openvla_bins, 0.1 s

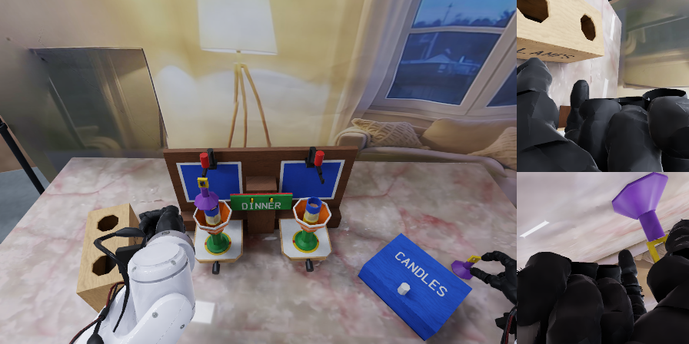R 570 241 714, -50 -21 84, -83 39 -40, 35, tips -19 -127 181, -16 -175 184, -18 -134 104, -4 -136 98, 14 -135 95. L -236 150 589, -59 57 57, 6 -68 73, 28, tips 9 134 195, 10 173 183, 1 131 108, 14 131 99, 30 132 94. Camera 723, 0 -71 -70

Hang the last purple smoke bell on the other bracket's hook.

127 128 132 128 129 128 100 128 128 128 128 128 128 128 128 128 128 128 128 128 128 128 128 128 128 128 128 128 81 128 128 128 128 128 128 128 128 128 128 128 128 128 128 128
